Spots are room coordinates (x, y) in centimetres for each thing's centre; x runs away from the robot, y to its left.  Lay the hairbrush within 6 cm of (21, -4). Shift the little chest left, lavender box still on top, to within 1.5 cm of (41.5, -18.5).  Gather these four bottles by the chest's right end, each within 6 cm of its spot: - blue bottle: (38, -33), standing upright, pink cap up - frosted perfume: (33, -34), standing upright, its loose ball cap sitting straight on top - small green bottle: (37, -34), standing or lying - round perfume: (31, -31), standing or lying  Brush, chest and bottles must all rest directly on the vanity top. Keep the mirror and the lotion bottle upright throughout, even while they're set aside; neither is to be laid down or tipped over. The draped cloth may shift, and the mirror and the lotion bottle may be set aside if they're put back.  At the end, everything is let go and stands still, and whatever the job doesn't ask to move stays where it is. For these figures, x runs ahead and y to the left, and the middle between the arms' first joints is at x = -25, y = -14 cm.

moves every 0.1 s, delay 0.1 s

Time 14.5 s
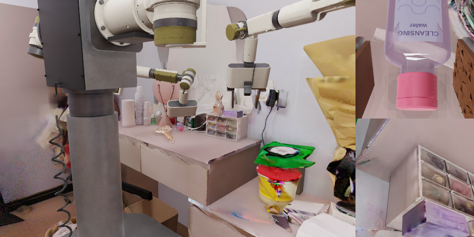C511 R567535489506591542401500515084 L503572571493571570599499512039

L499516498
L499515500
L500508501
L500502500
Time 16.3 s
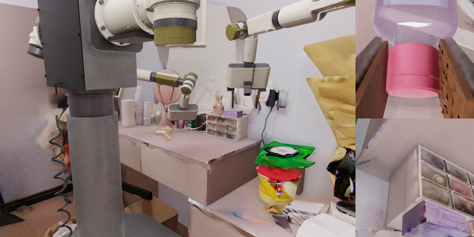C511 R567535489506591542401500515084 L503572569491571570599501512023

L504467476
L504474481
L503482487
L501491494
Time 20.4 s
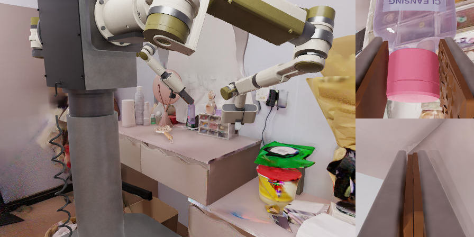C511 R571571532509576564401500514000 L516536534568571518470504595023

R506470474500493499500
R504458468500491500500
R502451463500488500500
R503448462501488500500 L507501494
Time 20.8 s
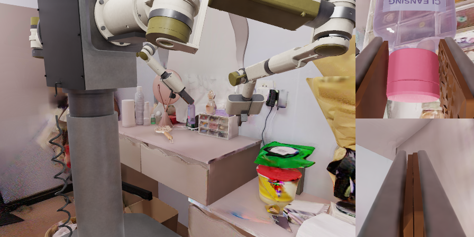C511 R572552517498576565400501496000 L516536534568571519470504595023

R503447462501488500500 L513503489
R503447461500488500500 L527505476
R503447461500489500500 L539506468
R503447459497493500500 L547507459
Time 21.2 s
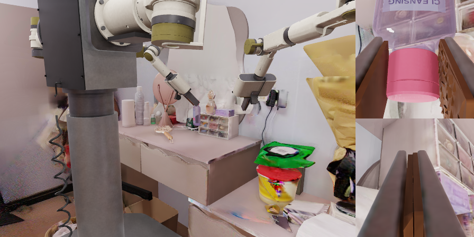C511 R571531500486578562402500478000 L529538525568571519470504595023

R503448457494498500500 L550508457501501501490
R503453457491505500500 L552509457
R504458456488510501500 L553509458
R504464459485515500500 L552512476
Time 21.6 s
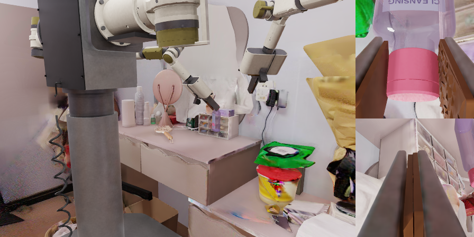C511 R572515483489585551401496485000 L549542511568571519470503595023

R505469461483519500500 L551514493
R504473463483520500500 L547516514
R503474464482521500500 L544517526
R502476466483520499500 L531515525
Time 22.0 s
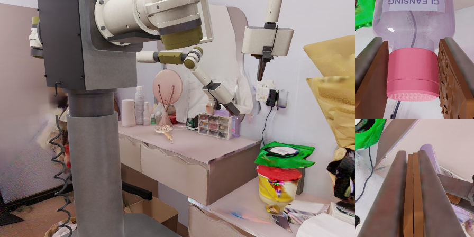C511 R574505464500596527402495518000 L570548515568571519471503596023

R502478469485519499500 L519511516
R502484478489513500500 L510510506
R501489487493508500500 L503510503
R500495494497504500500 L500509500
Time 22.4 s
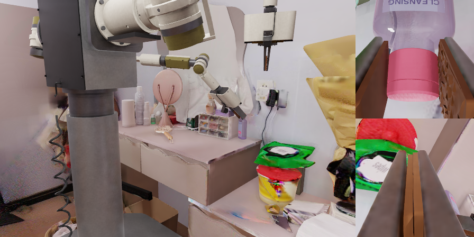C511 R575498454504600509408501539000 L575552520568571519470503595023

L500509500
L500505500
hold
L500500500500501500519
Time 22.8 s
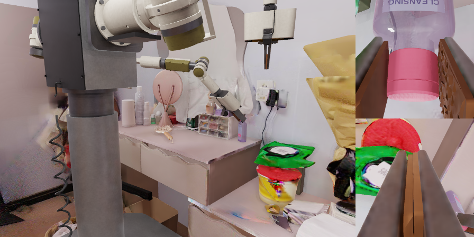C511 R575498453504600508408501540000 L575555520568571519470503595023

L500500500500501500519
L500500500500500500510
hold
hold
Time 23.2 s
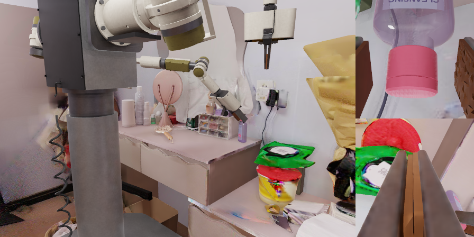C511 R575498453505600508408501540000 L575555520568571519471502596041

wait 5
L495493497
L490485494
L481475493502501501500
L472469493504502502500
L463474502509504507500
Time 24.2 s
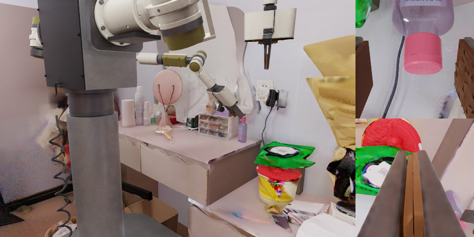C511 R575498453505600508408501540000 L566546515567572519473499596041

L457481510514507511500
L454483514516508513500
L451484515516508514500
L451484516516509514500
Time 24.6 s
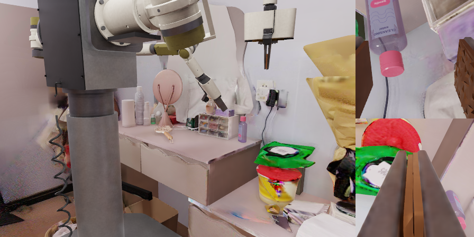C511 R575498453505600508408501540000 L546539520554579530486474595041

L452485518516509515500
L453488522515509516528
L454491524514509517528
L456494529512508518509
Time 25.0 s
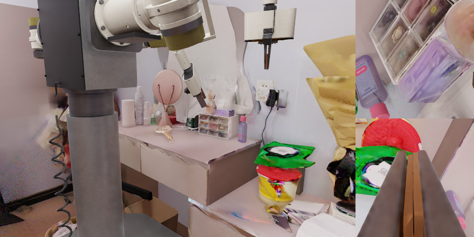C511 R575498453505600508408501540000 L525534529539582542509452587069

L458496531511508519500
L460499536510508520500
L462501537509508521500
L463503539508507521500
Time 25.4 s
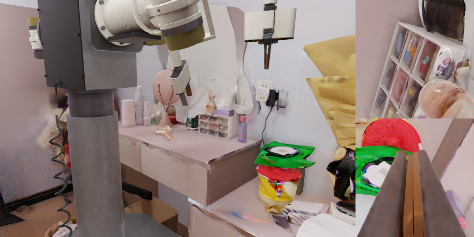C511 R575498453505600508408501540000 L507533544519584551537446576069

L464504539507507521500
L464504540507507522500
L464504540507507522500
L464505539508507521500
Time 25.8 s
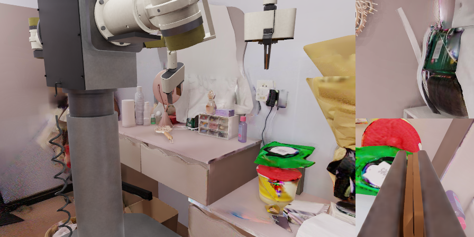C511 R575498453504600508408501540000 L490534563495579561565456562069

L463505540508507521500
L463505539507507522500
L463505539507507522500
L464505539507507521500
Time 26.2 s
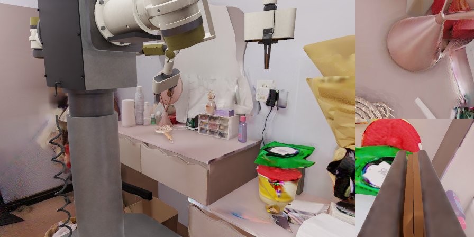C511 R575498453504600508408501540000 L474536580478567571583475550069

L464505540508507521500
L465504537507507520500
L467505534506506519500
L476503525505504513500
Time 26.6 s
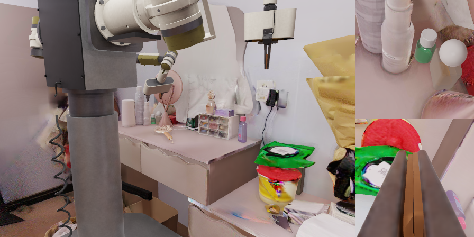C511 R575498453504600508408501540000 L461537594469553579592494539069

L485503516503503508500
L493502507501502504500
L497501502
hold
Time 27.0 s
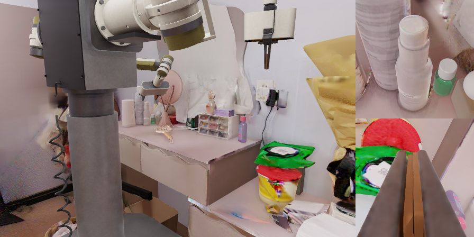C511 R575498453504600508408501540000 L457538598468549581593500537069

hold
hold
L498508504500500500469
L497516508499501500469
L494526513497501499488
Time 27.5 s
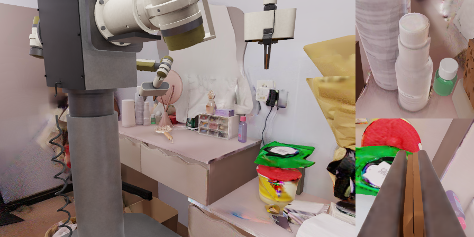C511 R575498453504600508408501540000 L457542600469550581593500536041

L491534518496501499500
L491527517
L492517514499501500500
L494511514
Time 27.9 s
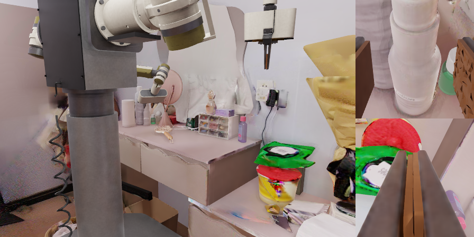C511 R575498453504600508408501540000 L454552606471553580594500534040

L493508515
L494506514
L495506513
L497503507
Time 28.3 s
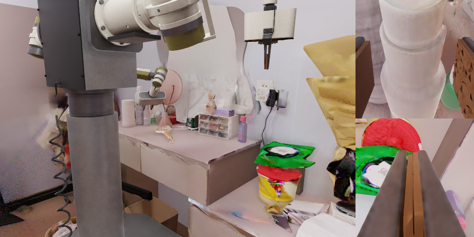C511 R575498453504600508408501540000 L452555611471553580594500534039

L499501502
hold
hold
L499500500500500500461
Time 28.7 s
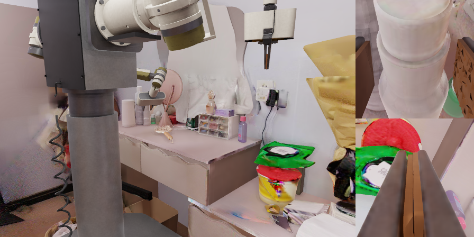C511 R575498453504600508408501540000 L452555612471553580594500534039

L499500500500500500461
L500500500500500500475
L500500500500500500475
L500500500500500500476
L499496496
L499492493
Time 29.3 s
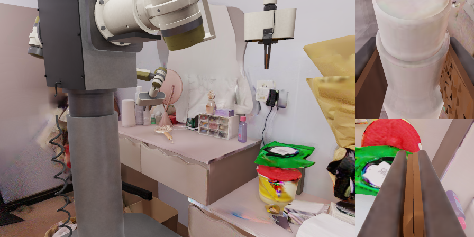C511 R575498453504600508408501540000 L451555611471553580594500534026

L497492484
L494493475
L495495477
L497496483
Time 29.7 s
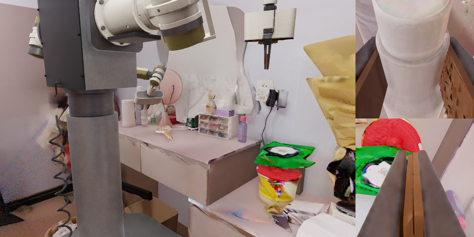C511 R575498453504600508408501540000 L449552603470553579594501534026

L498498492
hold
hold
hold
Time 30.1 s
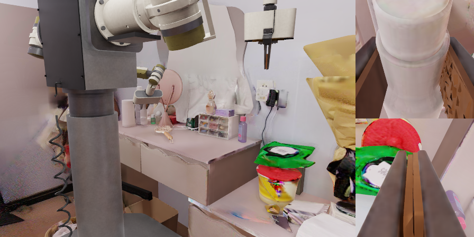C511 R575498453504600508408501540000 L448551601470553579594500535026

L495500495500498500490
L490500490500496500490
L481500479500493500490
L472500470500490500490
L462502471500492500490
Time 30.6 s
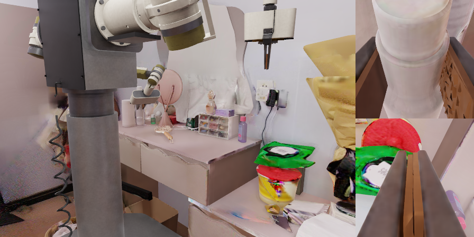C511 R575498453504600508408501540000 L438551591462553576589500545026

L455503474500495500490
L458503483
L466503491
L480505496
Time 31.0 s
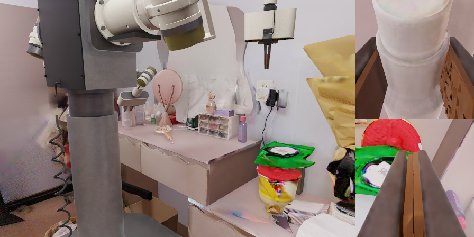C511 R575498453504600508408501540000 L424552584459553574588500548026

L491507498
L496508499
L499508500
L500505500
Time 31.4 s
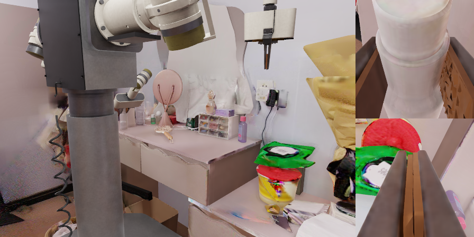C511 R575498453504600508408501540000 L422555584459553574588500548026

hold
L500500500500499500520
L500500500500499500520
L500500500500500500512
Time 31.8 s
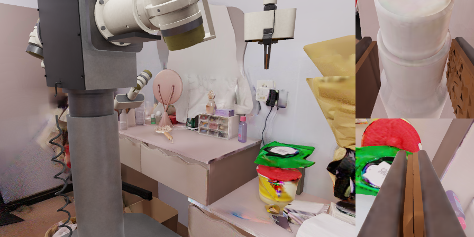C511 R575498453504600508408501540000 L421555584458553574587500549045

hold
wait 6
L503498491499499500500
L507495483500497500500
L513492476500498500524
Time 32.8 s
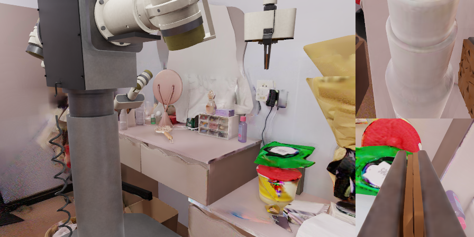C511 R575498453504600508408501540000 L423554579456553573586501551054

L518491472499499500524
L522493489497507500506
L524496506496515500500
L526496521496523499500
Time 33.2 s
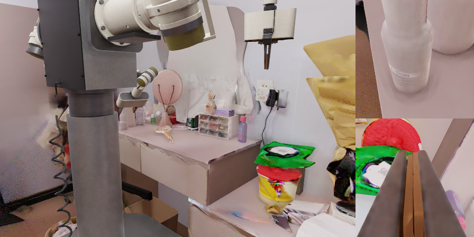C511 R575498453504600508408501540000 L431552575464556575591503542069

L531497528494528500500
L531496531494529500500
L531496532494530499500
L530496533495529500500
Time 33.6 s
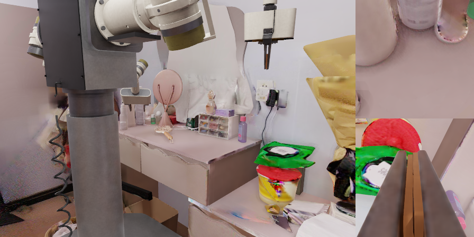C511 R575498453504600508408501540000 L448552589505565576599504490069

L529496534495529500500
L527496532494527500500
L523495531495525500500
L516496523496517500500
